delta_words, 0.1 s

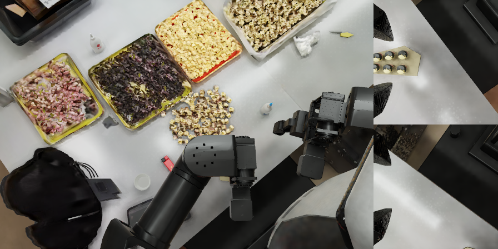R 293 895 158, 0 100 1, -97 0 25, 64. L 120 920 73, 1 100 0, -100 1 -1, 62. Camera 961, 0 98 21, 100 0 0

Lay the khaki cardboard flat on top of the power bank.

R right 3 near 1 cw 1 open 1 L right 3 down 2 cw 1 open 1
